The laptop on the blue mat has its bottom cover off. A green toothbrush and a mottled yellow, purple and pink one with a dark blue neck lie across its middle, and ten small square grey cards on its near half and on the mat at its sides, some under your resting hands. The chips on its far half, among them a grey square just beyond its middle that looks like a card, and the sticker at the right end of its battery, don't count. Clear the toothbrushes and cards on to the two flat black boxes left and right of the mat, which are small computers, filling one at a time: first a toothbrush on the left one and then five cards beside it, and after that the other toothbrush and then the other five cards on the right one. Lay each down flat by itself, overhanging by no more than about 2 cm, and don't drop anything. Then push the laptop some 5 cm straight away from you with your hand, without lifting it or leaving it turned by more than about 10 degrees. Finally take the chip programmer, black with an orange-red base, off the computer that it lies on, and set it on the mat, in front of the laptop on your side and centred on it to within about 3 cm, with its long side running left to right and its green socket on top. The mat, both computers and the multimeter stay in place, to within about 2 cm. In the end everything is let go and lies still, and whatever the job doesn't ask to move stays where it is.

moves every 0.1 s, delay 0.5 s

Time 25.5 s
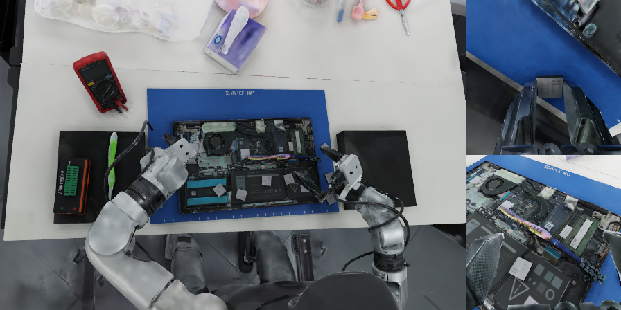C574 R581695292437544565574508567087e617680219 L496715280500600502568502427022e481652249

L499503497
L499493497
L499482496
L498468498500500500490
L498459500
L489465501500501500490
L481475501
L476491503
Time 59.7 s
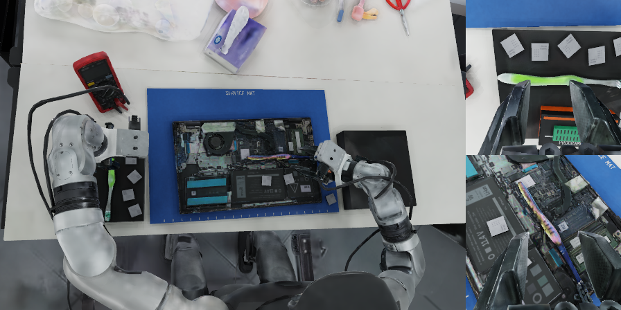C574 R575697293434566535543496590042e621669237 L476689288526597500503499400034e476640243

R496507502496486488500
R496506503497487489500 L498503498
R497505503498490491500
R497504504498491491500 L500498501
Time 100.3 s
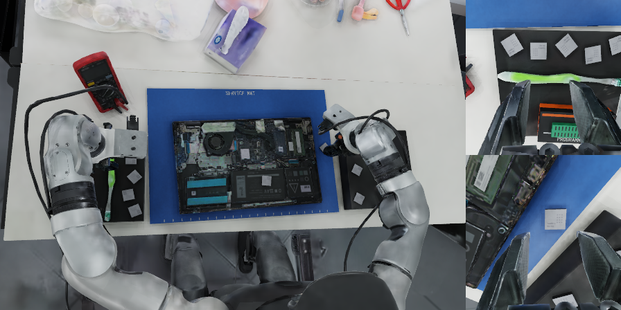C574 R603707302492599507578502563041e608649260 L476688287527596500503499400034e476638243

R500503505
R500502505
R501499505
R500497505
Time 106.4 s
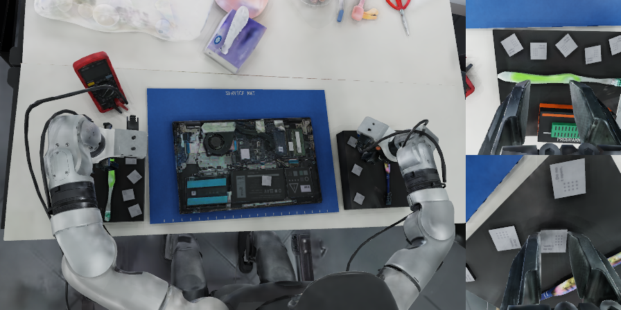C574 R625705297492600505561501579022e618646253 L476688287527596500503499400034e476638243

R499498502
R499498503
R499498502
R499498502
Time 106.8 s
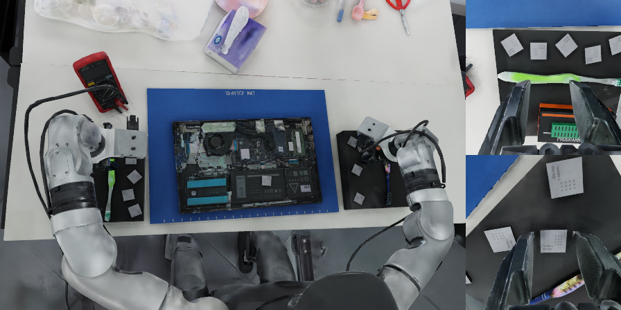C574 R625705298492600506562500579034e618647253 L476688287527596500503499400034e476638243

R499499502
R500499502
hold
hold
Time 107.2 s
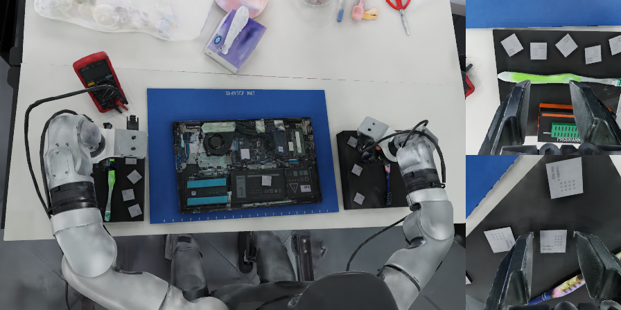C574 R625705298492600506562500579035e618647253 L476688287527596500503499400034e476638243

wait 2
R498490500500500500506
R496482499500499500506
R485481495500497501500
R476486491499494501500
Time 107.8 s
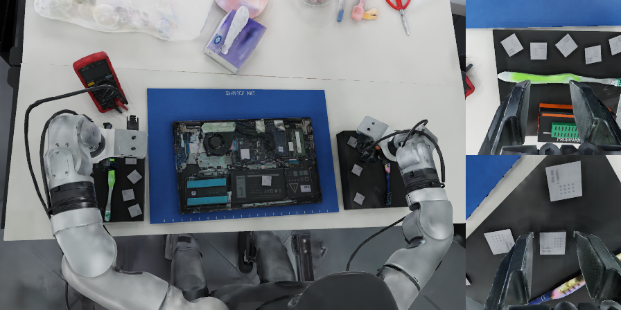C574 R625705298492599506561500579035e618646253 L476688287527596500503499400034e476638243

R464495489499492503500
R458501489500490504500
R459504490501491504500
R459505488501490504500
R458505488501489504500
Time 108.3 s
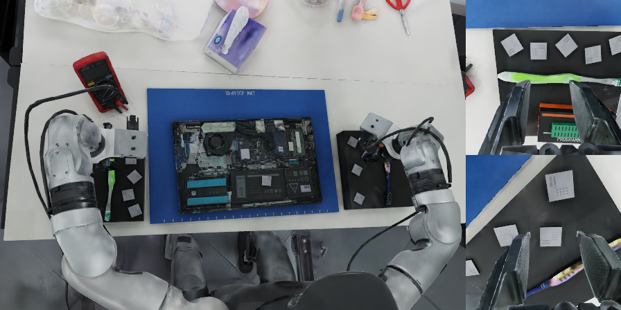C574 R623700298493599508560498580040e619644252 L476688287527596500503499400034e476638243

R459505488501489504500
R459505489501489504500
R457505488500488505500
R459504488500488505500
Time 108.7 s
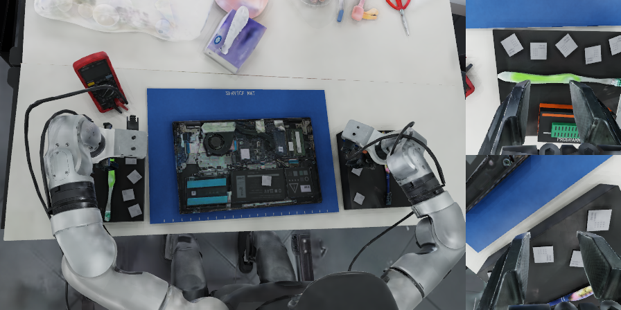C574 R610699295489599507551499586040e620642250 L476688287527596500503499400034e476638243

R459505488500488505500
R459505488501489504500
R464504489501490504500
R466503489500491503500
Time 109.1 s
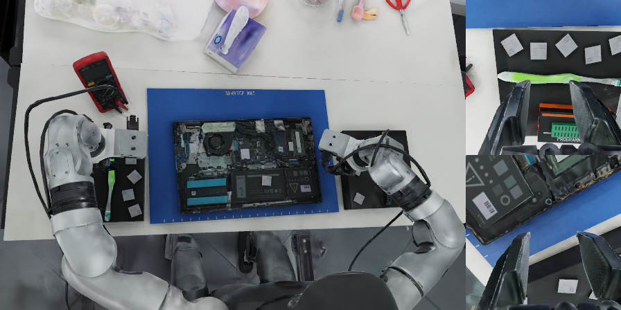C574 R596701291484598507539500592040e620644251 L476688287527596500503499400034e476638243

R467503489500492503500
R473503491500494502500
R478501493501495502500
R480502493500496502500
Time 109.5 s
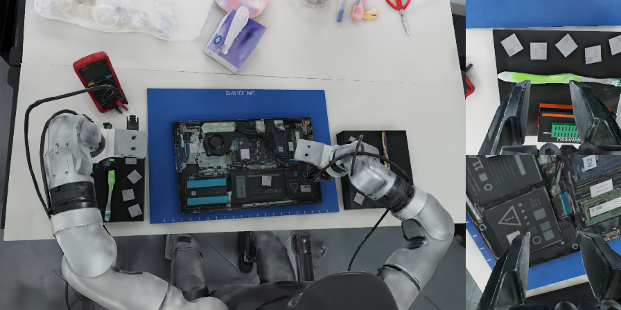C574 R582703288479598506525500597040e617646254 L476688287527596500503499400034e476638243

R481502493500496502500
R486502494499497502500
R489501494
R490501495
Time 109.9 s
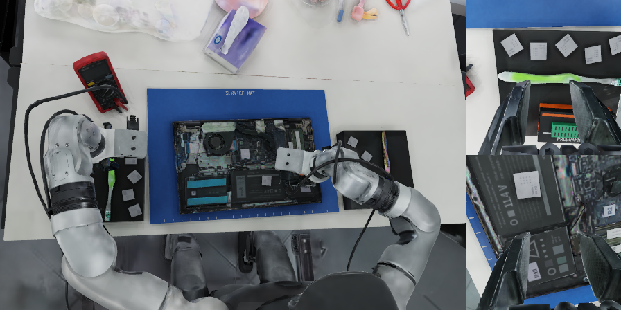C574 R572704285476597504516499599040e613649257 L476688287527596500503499400034e476638243

R489501495499498501500
R490501495
R493501496
R493501496500499502500
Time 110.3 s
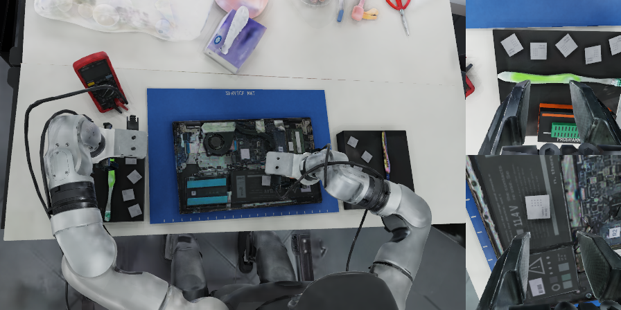C574 R567704284475597504512499599040e610650258 L476688287527596500503499400034e476638243

R492500497
R493500496
R495500496
R497500496
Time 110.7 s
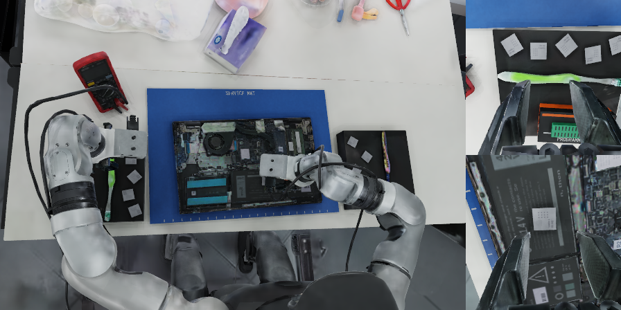C574 R564705282474597503510499599040e608651259 L476688287527596500503499400034e476638243

R497500496
R497500496
R497501496
R498500498
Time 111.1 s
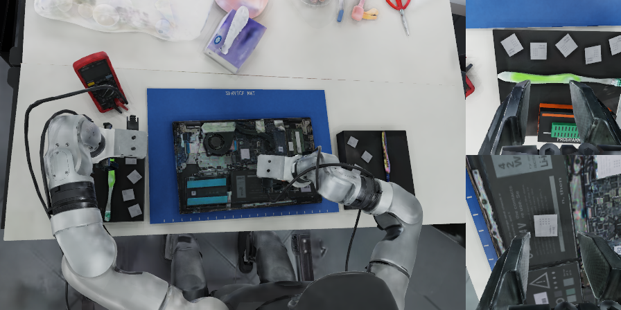C574 R562705282473596504510499600040e607652260 L476688287527596500503499400034e476638243

hold
hold
hold
R500505499500499500500
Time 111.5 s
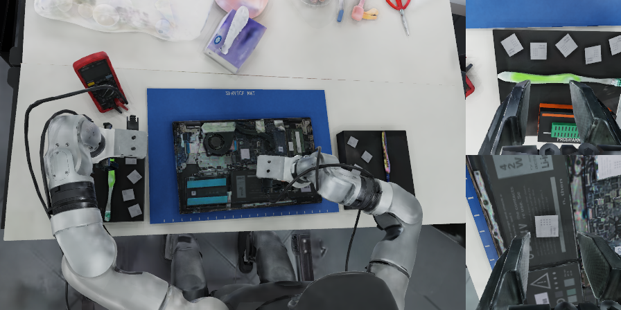C574 R562705282473596504510499600040e607652260 L476688287527596500503499400034e476638243

R501509498
R501510498
R502510500500499499500
R501509501
R502510501
R503508501
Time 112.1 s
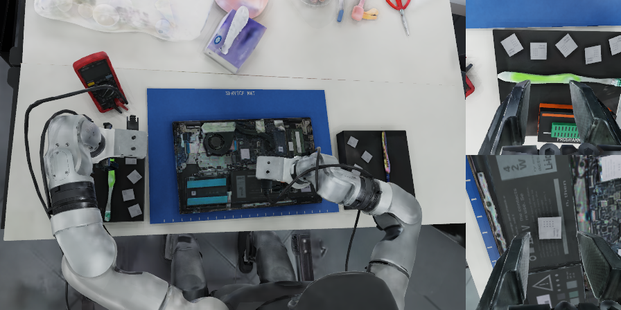C574 R561705281472596503509500600040e607652260 L476688287527596500503499400034e476638243

R503507502
R502507502
R502506501501500499460
R502504501501500499460
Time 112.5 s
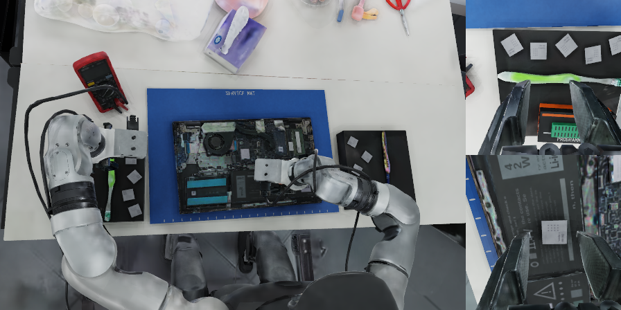C574 R561708280472596501508501600040e607654259 L476688287527596500503499400034e476638243

R503503499500500499474
R503503499500500499479
R503503499500500498479
R503503499499500498479
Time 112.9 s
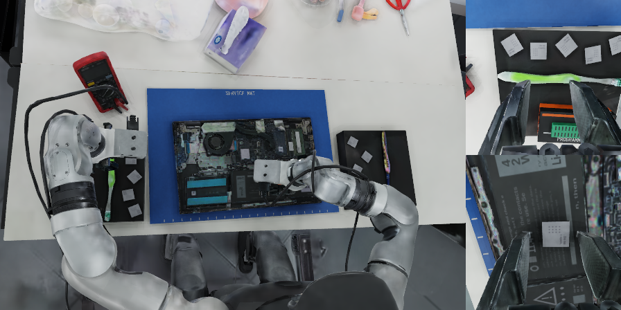C574 R561710281472596502508500600033e607655259 L476688287527596500503499400034e476638243

R503503499
R503503499
R502503499
R502503499
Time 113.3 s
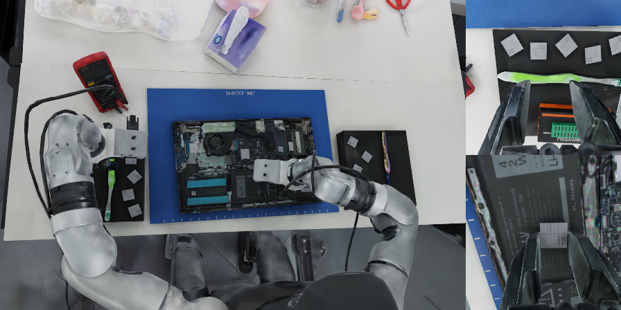C574 R561710281471596503508499600022e607655259 L476688287527596500503499400034e476638243

R503503499
R502503499
R502503499
R502503499
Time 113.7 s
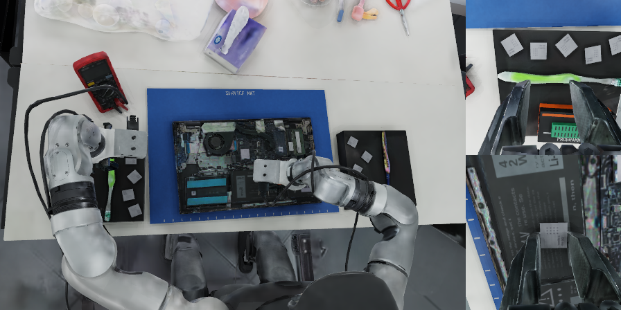C574 R561710281472596503507499600022e607655259 L476688287527596500503499400034e476638243

R503492499
R503481499
R510471499500503500490
R514466499500504501490
R525475498500505501490
R531486497500505501490
R531493498500505502490
R530496497500505502490
R533496499501505502490
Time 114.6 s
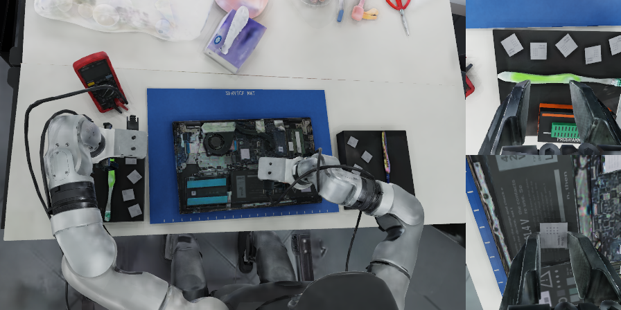C574 R564704281474596503510499599022e609651258 L476688287527596500503499400034e476638243

R537497499501506501490
R524497502502504501490
R523497502502504501490
R530497502501506501490
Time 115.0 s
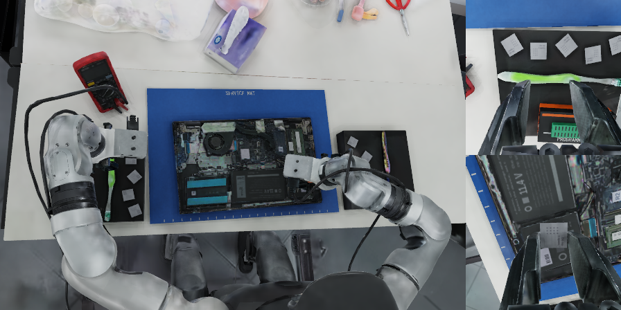C574 R577700281475597505519500598022e618647252 L476688287527596500503499400034e476638243

R541497502501508501490
R526497503502505501490
R526497503502505501490
R531497502502506501490
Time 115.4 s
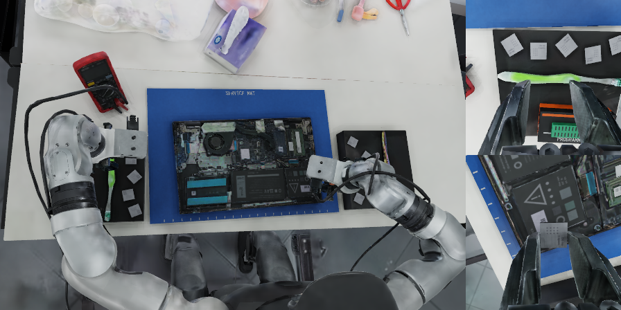C574 R588700280474596506525500597022e624644244 L476688287527596500503499400034e476638243

R541498501501508500490
R541497502502507500490
R539497502502506500490
R534498501501505500490
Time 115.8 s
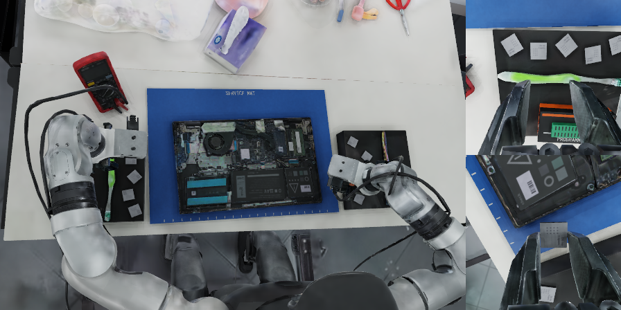C574 R599700279474596508533501595022e628641238 L476688287527596500503499400034e476638243

R529501501500504500490
R526503500500504499490
R524503499500504499490
R517502499501503499490
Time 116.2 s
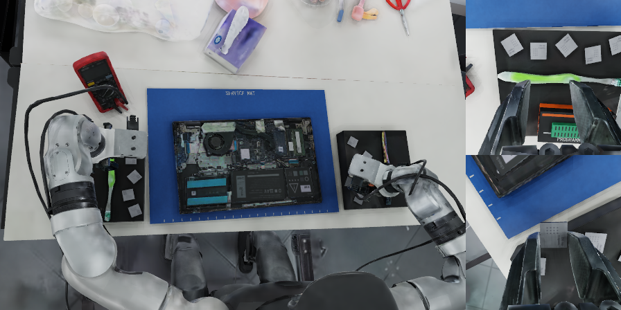C574 R612699279475596511540500592022e629639233 L476688287527596500503499400034e476638243

R514504500
R511505500
R510506500500503500490
R509507500
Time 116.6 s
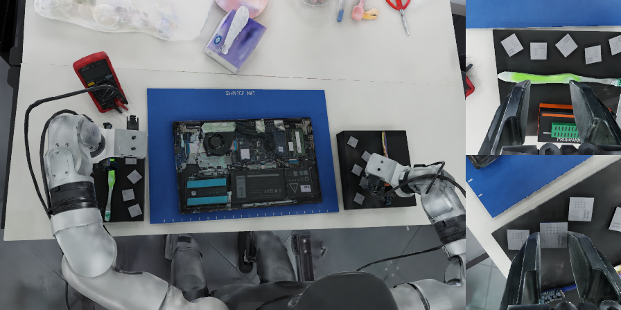C574 R620700280475596512544500590022e630639231 L476688287527596500503499400034e476638243

R508505500
R507505500
R506506500
R505505500500501499514
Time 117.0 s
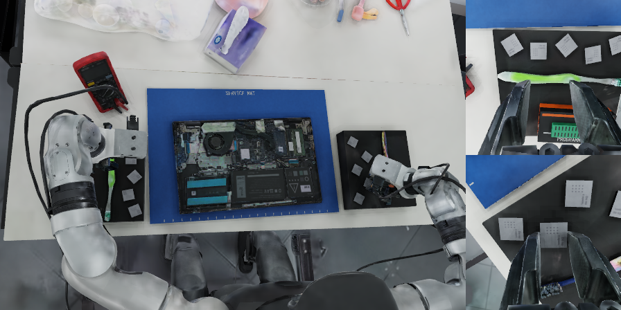C574 R624702279475596512545500589022e630639231 L476688287527596500503499400034e476638243

R505502500500501499514
R505500499500502499512
R504499500
R504499499
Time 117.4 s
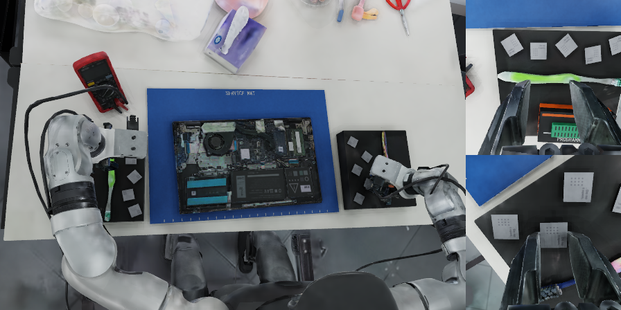C574 R625705279474596512546501589022e630641232 L476688287527596500503499400034e476638243

R504499499
R503500500
hold
hold
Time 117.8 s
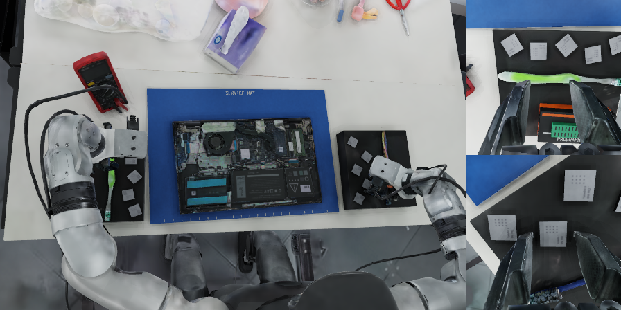C574 R625705279475596512546501589035e630641232 L476688287527596500503499400034e476638243

hold
hold
R497490499501499501500 L507505495500499500500
R494480499 L515510489
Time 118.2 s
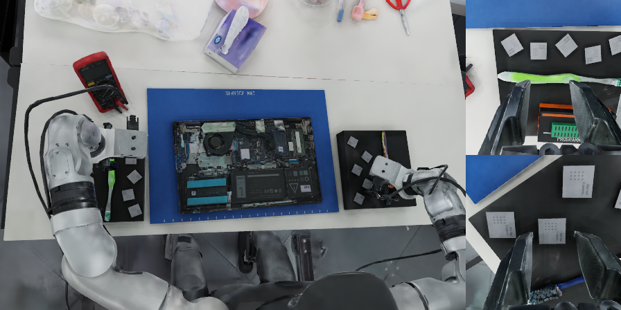C574 R626705279476596512547500588035e630641232 L476688287527596500503499400034e476638243

R484480497503498502465 L524517481500496500500
R474485497504497503465 L529521478499493500500
R471491496504497504479 L530521478499492499500
R465497495505497505500 L529520479499491499500
R461501494507496506500 L528520478499490500500
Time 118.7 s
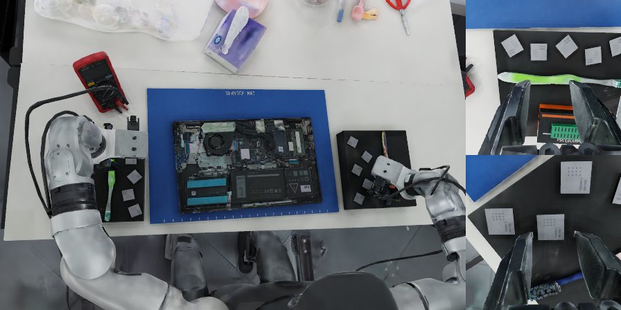C574 R627704279476596513547500588035e630640231 L477688287527596501504500400034e475637242

R456503492508495507500 L529520478499489500500
R454503491508494507500 L525519479499490500500
R453503491509494508500 L521518481499491500500
R453504490509494508500 L519518482499492500500
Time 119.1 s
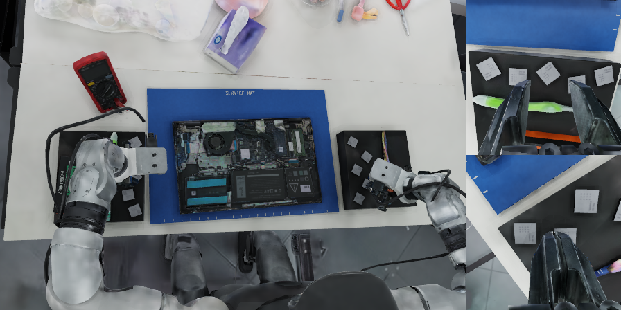C574 R619699277473595516545498589000e630636228 L486694280526596504512501401034e472635235

R455504489509495508500 L515519486499494500500
R455504488508494508500 L512520488499495500500
R454505488508494508500 L509521491499496500500
R454505488509494508500 L506519494499497500500
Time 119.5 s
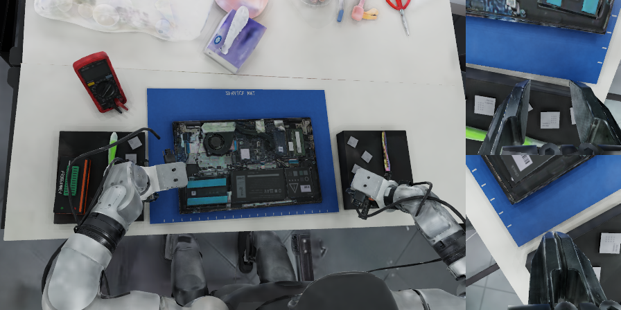C574 R606700275466591524542492591000e630634225 L495700274526596507523501403034e472635232

R454505487509494508500 L504517496
R456504487509494508500 L502515497
R455504487508493507500 L501513498
R458505487508494506500 L501510498
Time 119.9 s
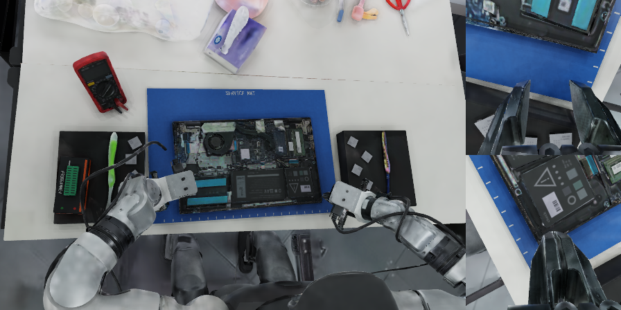C574 R591701272456584531537485592000e630635225 L500707270525596510531501405034e472636233

R460504487507494505500 L501508499
R462505487507495504500 L498511489
R464505488507495504500e490538512 L495514482
R471503490505496503500e491532508 L494513481
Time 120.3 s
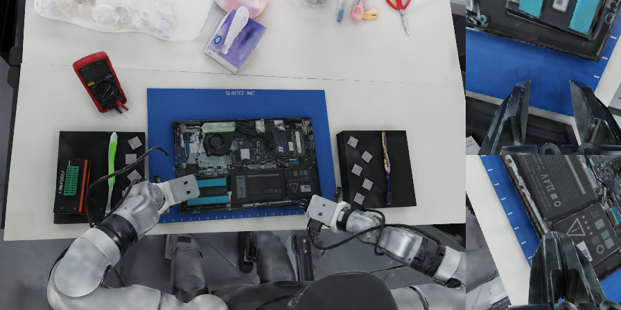C574 R576703268446575537534479592000e631641228 L501712269525596509533500406034e472639235

R480505494505497502500 L495512483497500502500
R482506497506497502500 L495511483495500502500
R484509494504497502500 L495511484494500503500
R489508495502498501500 L495511484494500502500
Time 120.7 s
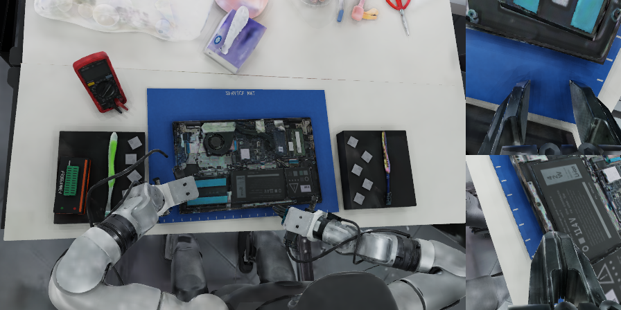C574 R562705265439568540531474591000e629651234 L501715268526596511534501406034e472640235

R493507495 L495511484494500503500
R494507495 L495511483494500503500
R494507495501498501500 L495511484494500503500
R493506495501497502500 L495511483494500502500
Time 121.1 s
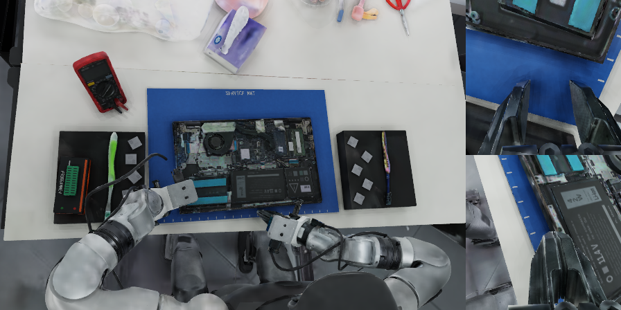C574 R554707263436564542530470591000e625661236 L501715268527595515533505406034e471640233

R494504495501497502500 L495511484494500502500
R493504495501497502500 L495511484494500502500
R493504494500498502500 L495511485494500503500
R494502494 L495511485494500503500
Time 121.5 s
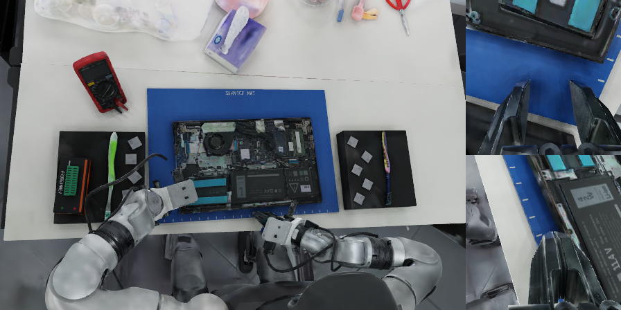C574 R553711263436564543530469590000e624664236 L501715268527595515533506406034e471639233

R495499494e499499503 L495511484494500503500
R495499495e499498504 L495511484493500503500
R495499494 L495511484493500503500
R495499493 L495511484494499503500
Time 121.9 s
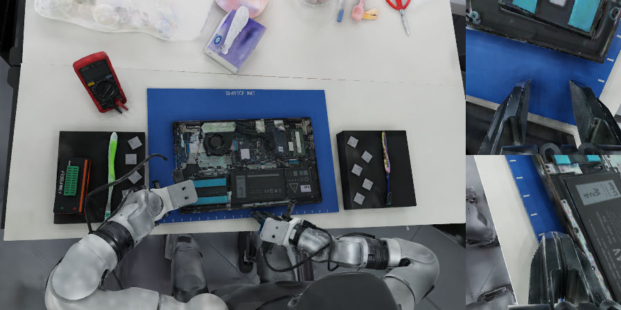C574 R553713263436563543529468590000e623666236 L501715268527595516533506406034e471639233

R495499493 L495511484494499502500
R496499494 L495511484494500502500
R497499496 L495511484494500502500
R498499498 L495511485494500502500
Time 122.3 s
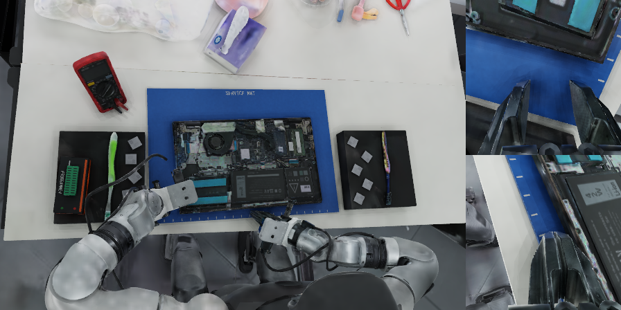C574 R552714263436563544529467590000e623666237 L501715268527595516533506406034e471639233

R499499499 L495511485494500502500
L496511484494500502500
L496511484494500502500
L496511484494500502500
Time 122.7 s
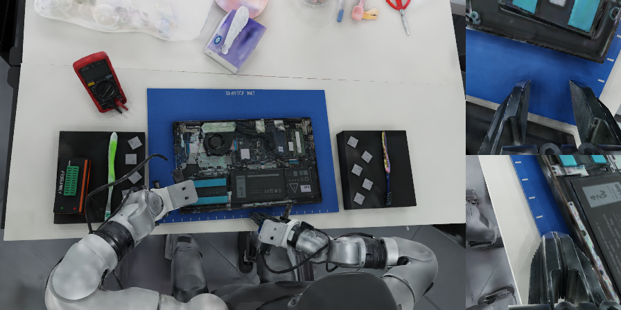C574 R552714262435563542529469591000e623666237 L501715268527595516533506406034e471639233

R500499504 L495511484494500503500
R500499507 L496511484494500503500
R500499511 L495511484494500503500
R500500513 L495511483493500502500
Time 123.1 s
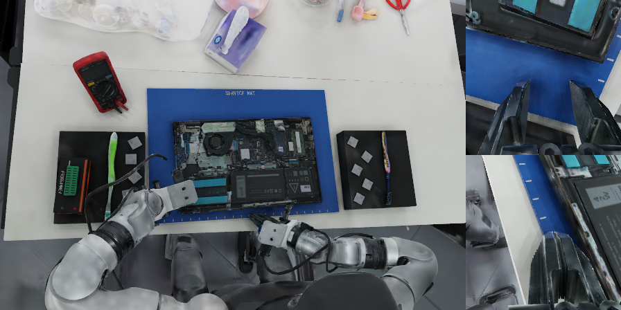C574 R551714261434563542528469591000e623666237 L501715268527595516533506406034e471639233

R501497516503502500500 L495511484493500502500
R503494518506503500500 L495511485494500502500
R504492519508504500500 L496511484494500502500
R505490522509505500500 L496511484494500502500
R506488528511506500500 L496511484494500503500
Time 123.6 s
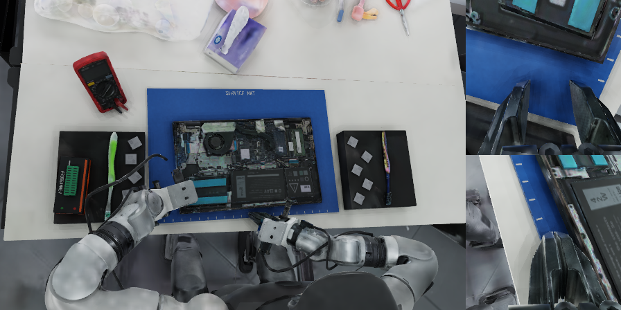C574 R551714263434563541527469591000e623666237 L501715268527595516533506406034e471639233

R507486533513507500500 L496511484494500502500
R507486538513507500500 L495511484494500503500
R507486541512507500500 L495511484493500502500
R506486541511506500500 L495511484493500502500
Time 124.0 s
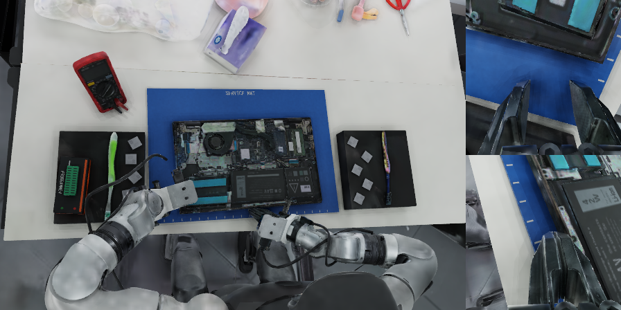C574 R551714264434563542528469591000e622666238 L501715268527595516533506406034e471639233

R506487540510506500500 L495511484494499503500
R506488538509505500500 L496511484494500503500
R506488539509505500500 L495511484494500503500
R507488534509506500500 L495511484493500502500
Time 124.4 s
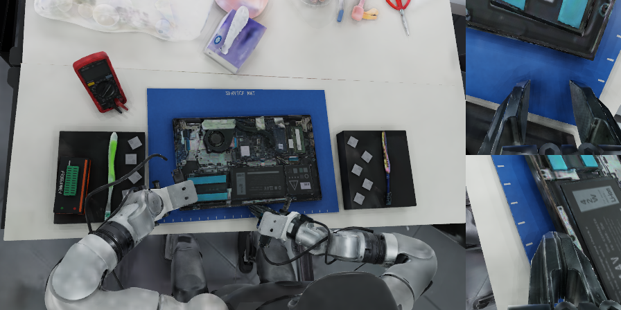C574 R551713267434562544529467590000e622665238 L501715268527595516533506406034e471639233

R508488534509506500500 L495511484493499502500
R508488533509506499500 L495511484494499502500
R508488535509506499500 L496511484494500502500
R508488536510507499500 L496511484494500502500
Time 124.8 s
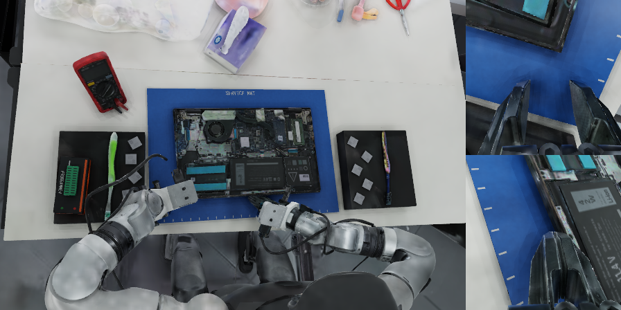C574 R551713272434561544529467590000e621665240 L501715268527595516533506406034e471639233

R508488535510506499500 L495511484493500502500
R509488535510506499500 L495511484494500502500
R509488534510506499500 L496511484494500502500
R509487531510507499500 L496511484494500503500
